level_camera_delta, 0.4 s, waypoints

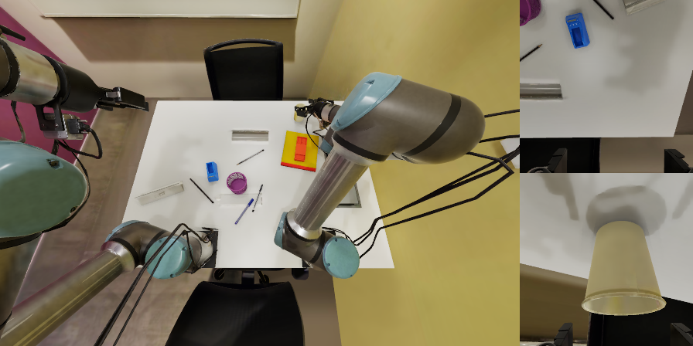R 222 662 635, -47 50 73, -84 0 -55, 88. L -335 325 302, 1 86 50, -100 0 2, 88. Camera 764, 0 94 35, 100 0 0

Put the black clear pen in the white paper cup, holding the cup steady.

R498527499499500500500
